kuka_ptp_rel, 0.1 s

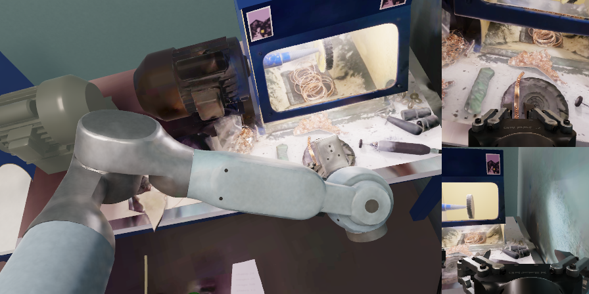R joints -96 77 32 129 9 -15 -2, 422 -204 182, 95 15 -27, 16 -99 2, 104. L joints -8 -71 76 -92 -117 -31 -81, 524 57 24, 61 23 -76, 43 -90 8, 20. Camera 122 37 740, 48 30 -82, 22 -95 -22

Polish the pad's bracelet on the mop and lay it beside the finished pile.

L: PTP_REL {A1 -0.03, A2 -0.05, A3 -0.01, A4 0.13, A5 -0.05, A6 0.20, A7 -0.01}
L: GRIP(0.0)
